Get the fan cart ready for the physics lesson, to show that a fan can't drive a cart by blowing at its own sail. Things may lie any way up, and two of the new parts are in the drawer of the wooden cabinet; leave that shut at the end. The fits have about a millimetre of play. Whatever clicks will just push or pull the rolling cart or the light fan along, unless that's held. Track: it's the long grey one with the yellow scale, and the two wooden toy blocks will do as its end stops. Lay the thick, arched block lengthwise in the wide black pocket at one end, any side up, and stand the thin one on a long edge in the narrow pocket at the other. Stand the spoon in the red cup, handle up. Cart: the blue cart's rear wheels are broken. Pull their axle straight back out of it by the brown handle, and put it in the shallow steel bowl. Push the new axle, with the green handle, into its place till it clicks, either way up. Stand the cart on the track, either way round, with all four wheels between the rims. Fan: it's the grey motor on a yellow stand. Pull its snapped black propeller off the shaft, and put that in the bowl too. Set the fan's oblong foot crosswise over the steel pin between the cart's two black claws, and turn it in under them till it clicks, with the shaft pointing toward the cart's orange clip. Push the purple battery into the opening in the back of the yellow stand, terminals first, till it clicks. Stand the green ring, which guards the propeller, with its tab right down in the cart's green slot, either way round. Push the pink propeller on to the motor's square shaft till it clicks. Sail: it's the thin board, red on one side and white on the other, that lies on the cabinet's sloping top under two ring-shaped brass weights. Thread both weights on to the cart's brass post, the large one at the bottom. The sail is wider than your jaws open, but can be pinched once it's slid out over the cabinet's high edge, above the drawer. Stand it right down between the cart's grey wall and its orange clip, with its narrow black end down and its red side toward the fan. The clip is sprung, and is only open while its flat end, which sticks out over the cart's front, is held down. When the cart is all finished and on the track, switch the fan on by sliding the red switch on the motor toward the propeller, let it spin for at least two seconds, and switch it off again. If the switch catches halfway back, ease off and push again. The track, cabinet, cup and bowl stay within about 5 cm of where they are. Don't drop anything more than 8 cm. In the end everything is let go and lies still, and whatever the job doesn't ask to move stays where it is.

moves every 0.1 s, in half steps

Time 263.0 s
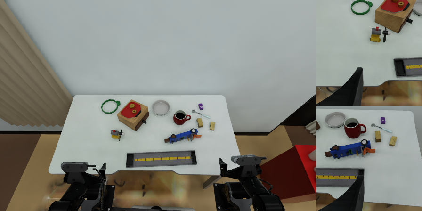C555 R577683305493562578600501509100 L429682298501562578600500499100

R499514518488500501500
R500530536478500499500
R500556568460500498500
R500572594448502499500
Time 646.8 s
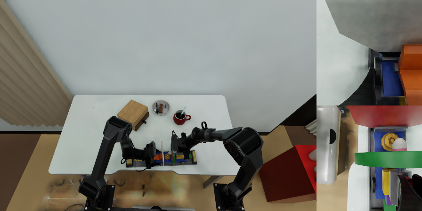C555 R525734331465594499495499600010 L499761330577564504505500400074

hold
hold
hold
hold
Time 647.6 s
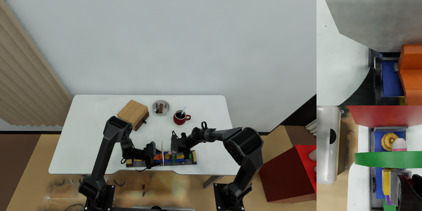C555 R525734331465594499495499600010 L499761330577564505506500400074

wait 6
R502500502
R504500502
R504498502
R504498500
R506498500
R506498502
R508498502
R508498502
R510498501
R510498501
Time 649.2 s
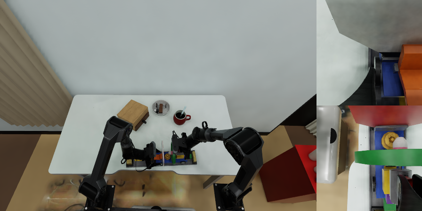C555 R526734331465594499494499600010 L499761330577564505506500400074

R510496501
R510496501
R508496502
R508496502
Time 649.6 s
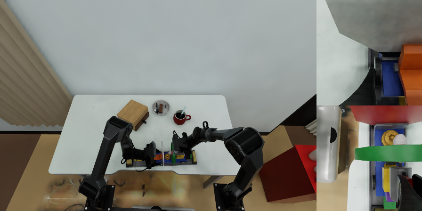C555 R526734331465594498494500600010 L499761330577564505506500400074

R508496502
R510496501
R510496501
R508494502
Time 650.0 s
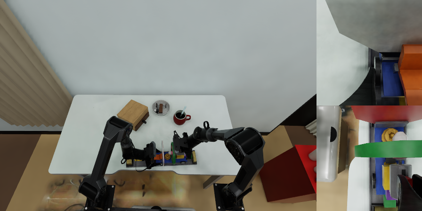C555 R527734331466594498494500600010 L499761330577564505506500400074

R508494502
R508494504
R508494504
R508494504
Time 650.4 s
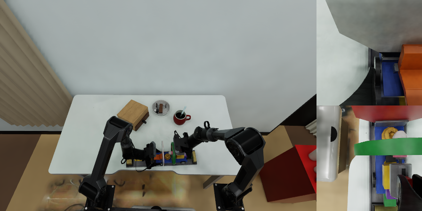C555 R528734331466594498494500600010 L499761330577564505505501400074

R510494503
R510494503
R504494504
R500494502
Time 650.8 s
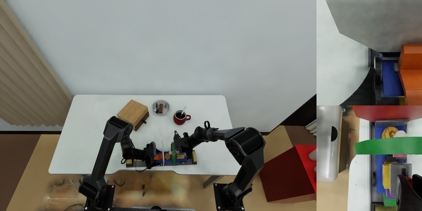C555 R528734331465594498494500600011 L499761330577564505505501400074

R500494502
R500494504
R500494504
R500494502
R500494502
R500494504
R500494504
R500494504
R499490510506502500520 L498500500498500500516
R497486518508502502520 L498500500500500500516
R497486518508502502512 L500500500500500500513
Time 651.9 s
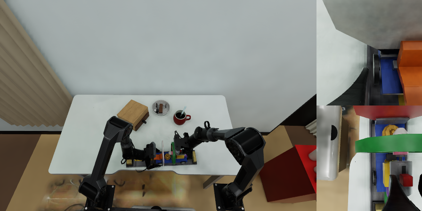C555 R529734331466594498495500600029 L499762329576565504504501400088

R493486516508502504500 L504494502
R493486516508502504500 L506492504
R493486514506502504500 L506492504
R495486512506502504500 L506492506
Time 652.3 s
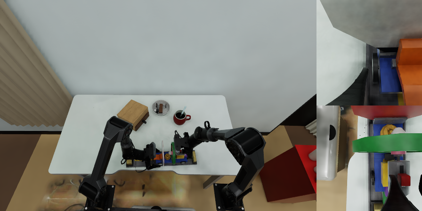C555 R529734332467594499495499600030 L499762329576565504504501400089

R495486512506502504500 L504492506
R493486512506502504500 L504492506
R493486512506500504500 L506492504
R493486512506500504500 L506490504
R493486512506502504500 L506490504
R493486512506502504500 L506492506
R493486512504502504500 L506492506
R493488512 L506490506
R493486512504502504500 L506490506
R493486512506500504500 L506490506
R493488512 L506492506
R493488512 L506490506
R493488512 L506492506
R493486512 L506492506
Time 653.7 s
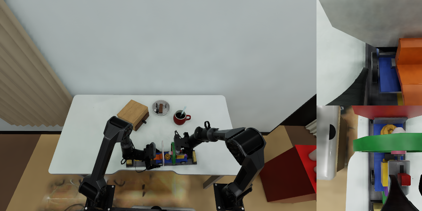C555 R529734332466594499494499600030 L498762329576565504504501400089

R493486512504502504500 L506492506
R493488510 L506492506
R493490510 L506492506
R493490510 L504492506
R493490510 L504492506
R493490510 L504494504
R493488510 L504494504
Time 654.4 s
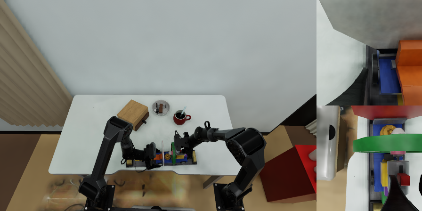C555 R529734332466594499494498600030 L499762329576565504504501400089

R495490510 L504494504
R494492508 L504494504
R496494506 L502494504
R496494506 L502494504
R498484506 L496488504
R502474508 L488482503
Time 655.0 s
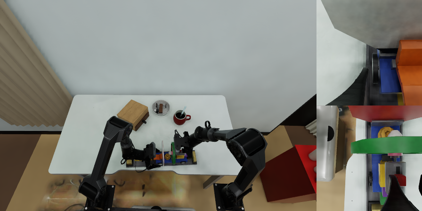C555 R528732333465594501495497600030 L498761329576565504505501400089

R512456507 L472468500
R522442503 L460456498
R540432502 L450440497
R556426501 L446428495
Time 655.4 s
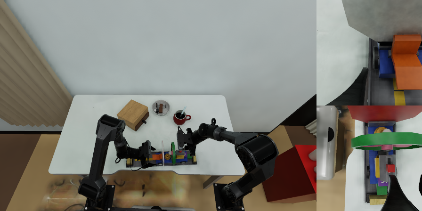C555 R532723334464593502495496600030 L492754329577563505506501400089

R570426502500500498500 L444418493
R578426501 L443416491
R562444500 L455434491
R546460499 L465454492
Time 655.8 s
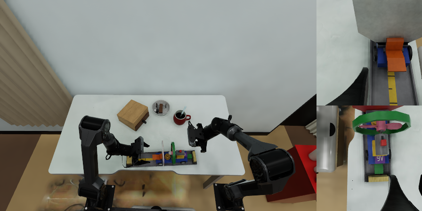C555 R543712335464593502497496600030 L484741329578563505505502400089

R526478496 L480478493
R512488497 L490490495
R506494500 L496498498
R504496502
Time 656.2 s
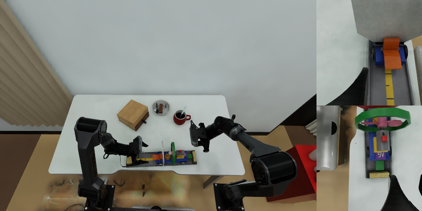C555 R545711334464593502496497600030 L482739328578563504505501400089

R504496502
R504496502
R504496502
hold
hold
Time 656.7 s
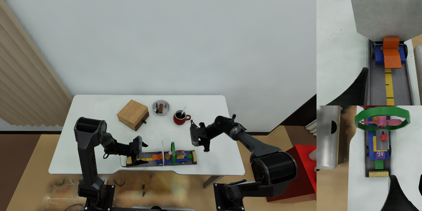C555 R545710334465594502496497600030 L482739328577563504505501400089

hold
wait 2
R488510497500500494500 L512516501
R478522495500500492500 L524534501
R453544493499500484500 L546564503
